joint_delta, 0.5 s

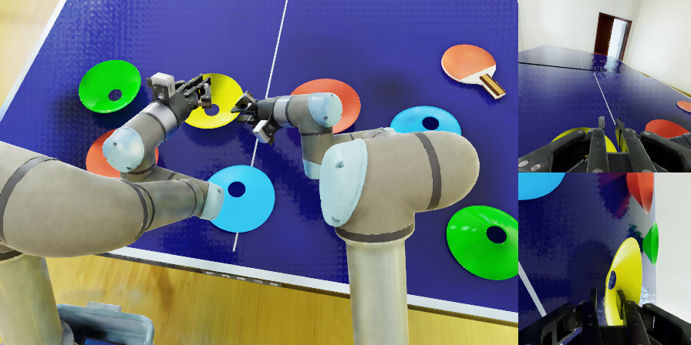R joints 99 -43 96 -184 -52 54, 694 114 46, 40 70 -59, 30 51 81, 30. L joints 71 -63 122 -219 -96 -186, 672 187 207, 85 -40 -35, -37 -92 15, 18. Camera -3 24 1023, 47 3 -88, 1 -100 -3

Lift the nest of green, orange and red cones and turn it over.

R489471523511507489499 L500500500500500500501
